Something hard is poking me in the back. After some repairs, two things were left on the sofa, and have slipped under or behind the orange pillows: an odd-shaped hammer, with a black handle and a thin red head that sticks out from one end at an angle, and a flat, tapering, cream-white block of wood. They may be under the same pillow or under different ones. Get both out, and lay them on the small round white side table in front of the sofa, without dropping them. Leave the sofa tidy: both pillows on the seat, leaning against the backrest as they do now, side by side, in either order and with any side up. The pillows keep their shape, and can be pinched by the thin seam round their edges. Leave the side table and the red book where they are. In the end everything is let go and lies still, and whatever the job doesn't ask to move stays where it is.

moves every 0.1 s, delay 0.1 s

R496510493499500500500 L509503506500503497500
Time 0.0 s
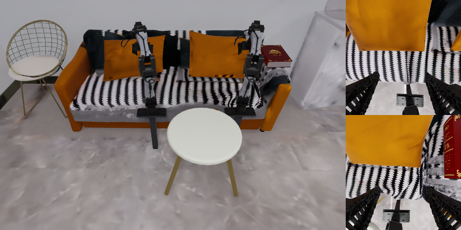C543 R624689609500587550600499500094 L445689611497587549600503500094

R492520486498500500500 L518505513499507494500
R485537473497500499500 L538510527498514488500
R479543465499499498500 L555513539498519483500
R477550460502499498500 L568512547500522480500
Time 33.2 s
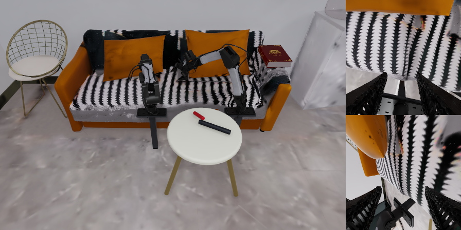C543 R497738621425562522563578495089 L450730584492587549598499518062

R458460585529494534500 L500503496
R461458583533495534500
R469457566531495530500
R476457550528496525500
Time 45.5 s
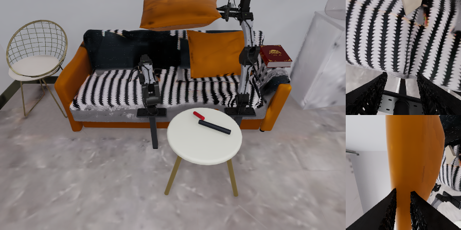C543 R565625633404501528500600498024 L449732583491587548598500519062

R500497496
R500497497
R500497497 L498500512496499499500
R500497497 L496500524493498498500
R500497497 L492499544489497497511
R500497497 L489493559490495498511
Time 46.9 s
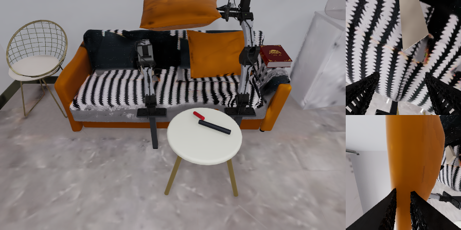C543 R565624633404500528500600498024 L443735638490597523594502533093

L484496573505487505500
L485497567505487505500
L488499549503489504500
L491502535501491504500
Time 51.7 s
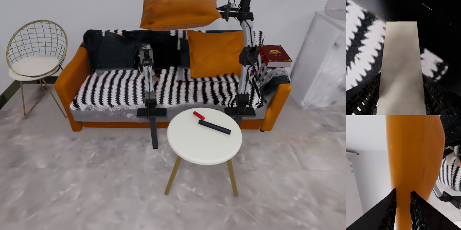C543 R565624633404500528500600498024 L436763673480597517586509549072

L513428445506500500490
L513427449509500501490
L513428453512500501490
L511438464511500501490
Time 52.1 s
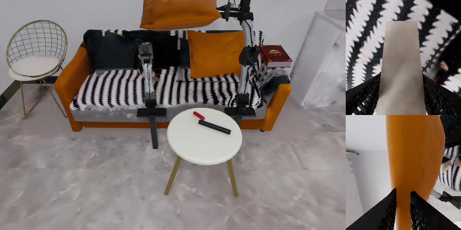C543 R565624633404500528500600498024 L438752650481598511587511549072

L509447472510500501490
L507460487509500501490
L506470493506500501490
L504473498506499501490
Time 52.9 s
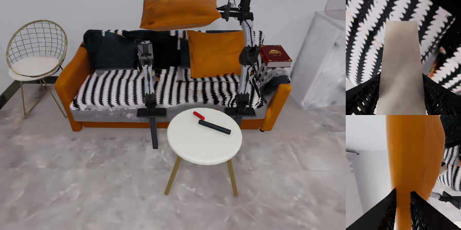C543 R565624633404500528500600498024 L439742641481597515586509550072

L503479501505500501490
L502486501503500500490
L501493501
L500497502
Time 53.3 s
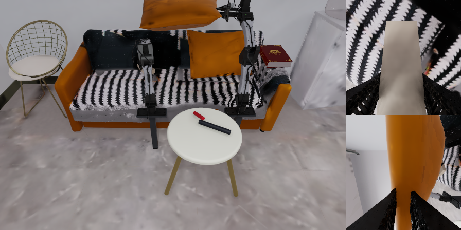C543 R565624633404500528500600498024 L440737641481596520586507550072

L499498503
L499500502
L500502502
L500503501
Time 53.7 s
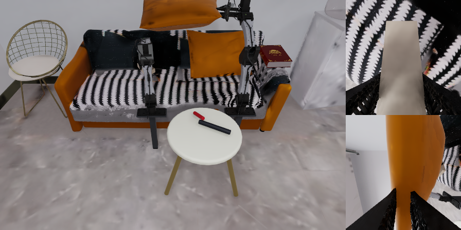C543 R565624633404500528500600498024 L440736641481596520586507550072

L500503501
L500502501
L500503501
L500502501
L500503500
L500503500
L510502493500504500490
L519502486500507500490
L540502470500514500490
L556497458502520500490
R491501499 L566490452504526500490
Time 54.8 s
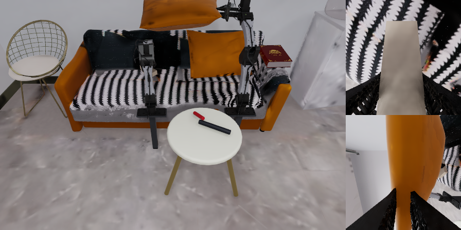C543 R565624633404500528500600498024 L447738635482597518590508544072

R482501499501501500490 L567488452506528499490
R463503498504501500490 L566490451505531498490
R450505499505502500490 L565494448504533498490
R435509503508503501490 L563494445502535498490
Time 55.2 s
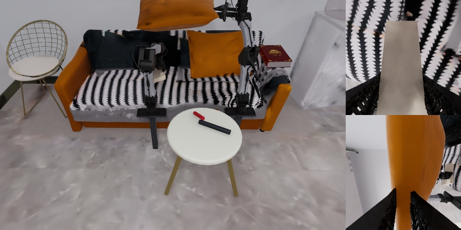C543 R557624630403500526500600499024 L469734618490596527599506515072

R426510508510505501490 L561494441501537498490
R423514515514508502490 L554493439500538499490
R423516521517511503490 L548495437499539500490
R424529533519512504490 L541495437498539500490
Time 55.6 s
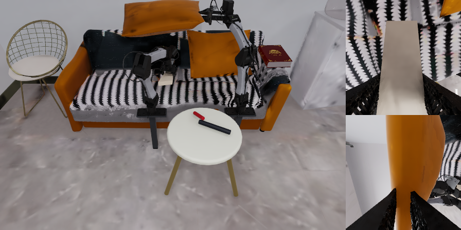C543 R532627624402500521501600504024 L490729600505594533597504474072

R424540542520513505490 L538495437498539501490
R430551548523514506490 L533494438498539501490
R437554549525513507490 L531493438498540501490
R447552547529513510490 L527490439499539500490
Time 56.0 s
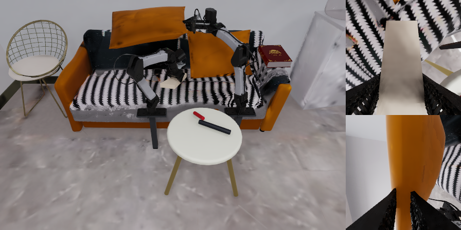C543 R508645628403503523506599512024 L504725580519594528577503436072

R455544541532511513490 L526487439499540499490
R459535535535509516490 L525483440500540497490
R462527529538507518490 L524482440499540497490
R462521524539505519490 L522484437499540497490
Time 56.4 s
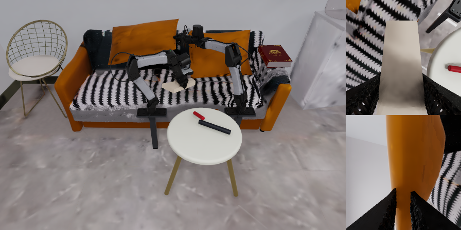C543 R494677642405507531514597520024 L513722560528594517543503410072

R462519519539503520490 L520486435499540497490
R467517517537503519490 L518491432499540498490
R472515517534504518490 L517496431498540498490
R480505519531506516490 L515501427498540498490
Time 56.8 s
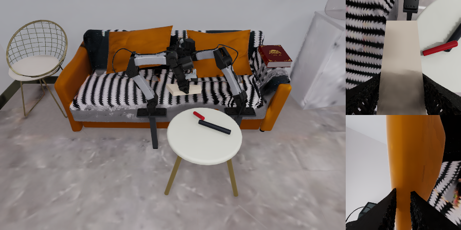C543 R481702649405502532514592536024 L518718539535594503501502400072

R486494522529508516490 L515503424497540497490
R492483524528509517490 L516507418497539496490
R494477524528509517490 L517509414496539494490
R496488527526511514490 L515514411495537494490
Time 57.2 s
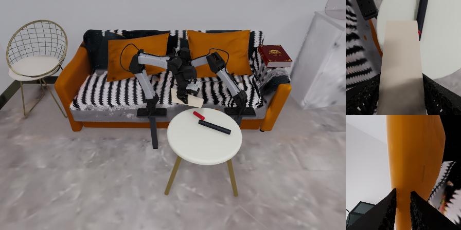C543 R475719654406502533516589542024 L519721515530595489460502409072

R496500527522511512490 L514516410494535494490
R496510527519512509490 L512519410493531494490
R497518527516513506490 L511520408492529493490
R497522527513514503490 L509524414491526493490
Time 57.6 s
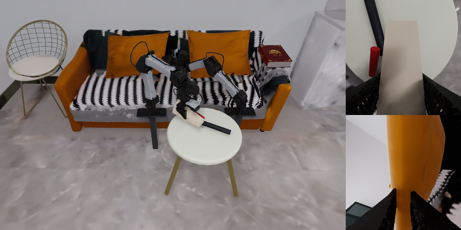C543 R472724660407495537514586549024 L518729489523595479430501429072

R497528527510516500490 L509528420491523494490
R498534527507517498490 L510530442491516495490
R499541529503518495490 L510531460492511495490
R501545530501519494490 L509525476492506495490
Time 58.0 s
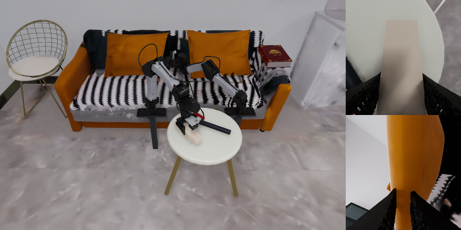C543 R468726662408491539515583554024 L518741469518594472417500445072

R503550532499520492490 L505525486494504496490
R507549531498519492490 L501522490496504498490
R511548530498518492490 L501518491496504498490
R515548531498518492490 L501512492496504498490
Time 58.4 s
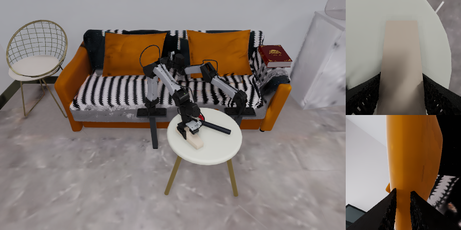C543 R465727663409490541515583554024 L519747466520593469416500446072

R516548531498517492490 L499510493497504499490
R516548531498517492490 L498509494498503500523
R516548530498517492490 L498509495498503500523
R515546529498516492490 L498509495498503500520
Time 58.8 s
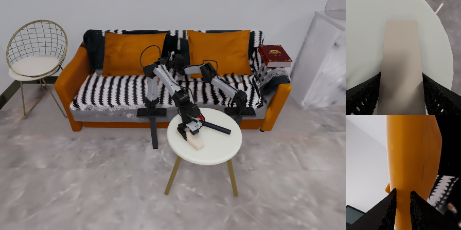C543 R464728663410490542516583554024 L520747465522592468416501446083

R515543528498515492490 L496510496499503501500
R514539526498515492490 L495510499500503502500
R514536525497514491490 L494510500500502502500
R514534524497514491540 L496507501
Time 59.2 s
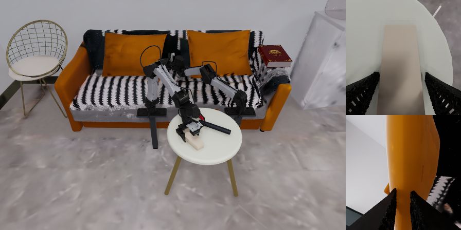C543 R465730664411488544516582555024 L520748464522591465415500448093

R513532523496513491540 L497504500
R510529516494508493530 L500500500
R495513493493496500500
R480505474493489503500
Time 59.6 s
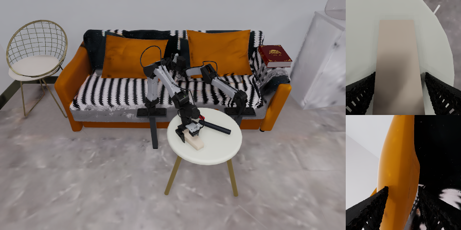C543 R475737677422495563537578551062 L519750464520591465414499449093

R477505471493487503500
R480504474493488503500
R487502482495490503500
R494501490496492502500
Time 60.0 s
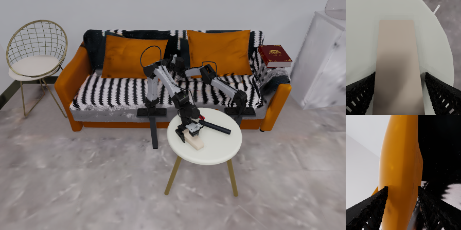C543 R471739673420496560534580550062 L519750464520591465414499449093

R497499494498494501500
R500498497499496501500
R500498498
R500496500
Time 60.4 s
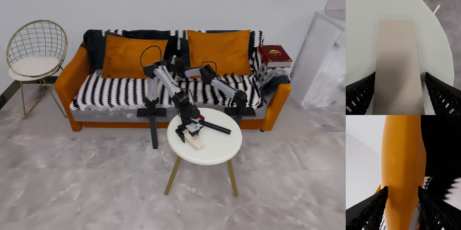C543 R469740670417497556530582549062 L519750464520591465414499449093

R501492501
R501492502
R501493502
R501493502
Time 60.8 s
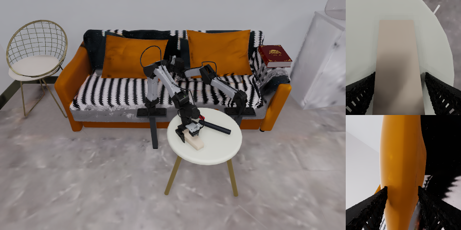C543 R469741670416498554530582549062 L519750464520591465414499449093

R501493502
R501493502
R501493502
R501493502
R501493502
R507493498 L500489502
R514492495501502500500 L500478503
R523490489 L501460505
R527478486503502501500 L502442505500501499500
R533473483504503502500 L501427506497501496500
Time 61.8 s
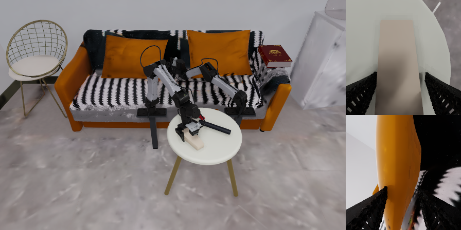C543 R473745667416503554533583546062 L519746464519592467414499449093

R535468481505503503500 L497421511495500495500
R531455470506503504500 L493433513495500495500
R525443462506502504500 L492446513495500496500
R515433454507502505500 L493468510498500498500
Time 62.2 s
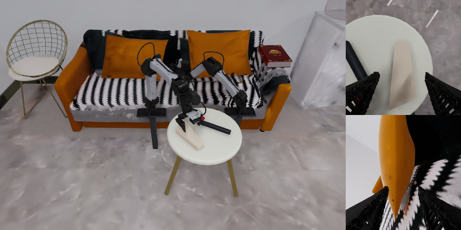C543 R484744659417508556537583542062 L520726465524589462414501449093

R505427450507502506500 L495480508
R498439454506501505500 L497485505
R497456462504501504500 L499485503
R502477481503502502500 L501484502497500498500
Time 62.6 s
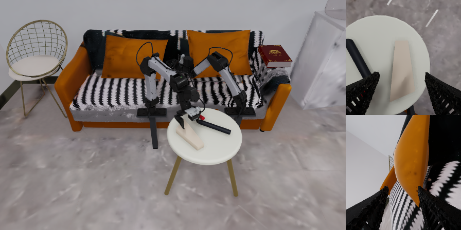C543 R485725644417502555533582547062 L519723467523590463414501449093

R505493493501503500500 L501483501497500497500
R506497499501504500500 L501484501497500497500
R505496499501503500500 L500488501497500498500
R505495498 L500494501
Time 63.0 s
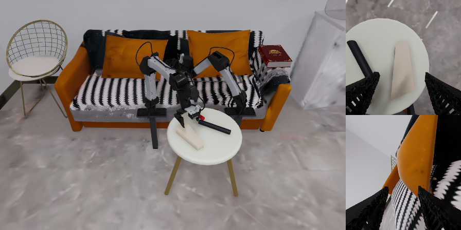C543 R484722641417501556533582547062 L519720467525589461414501449093

R504495497
R503493498
R501490498
R501491499
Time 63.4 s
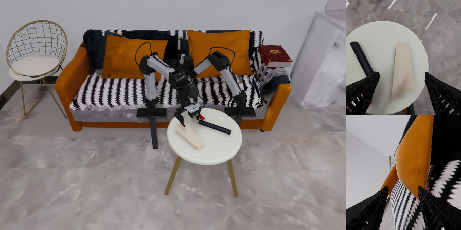C543 R486723641418502557535582546062 L519719467525588460414501449093

R500495498
hold
R500502499
hold
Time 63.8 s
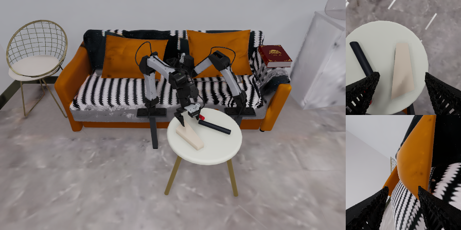C543 R486721641418501558534581547062 L519719467525588460414501449093

hold
hold
hold
hold
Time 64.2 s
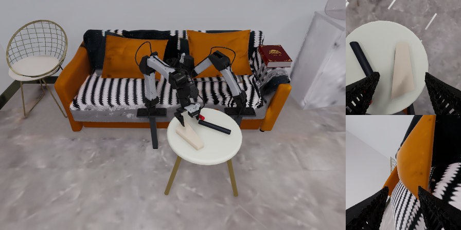C543 R486721641418501558534581547062 L519719467525588460414501449093

hold
hold
hold
hold
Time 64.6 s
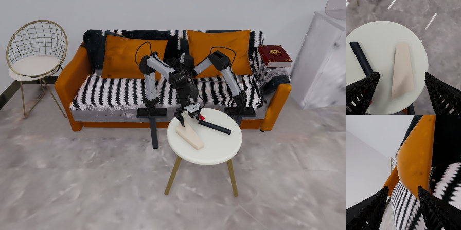C543 R486721641418501558534581547062 L519719467525588460414501449093

hold
hold
hold
hold
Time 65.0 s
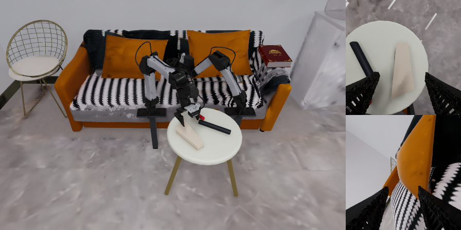C543 R486721641418501558534581547062 L519719467525588460414501449093

done
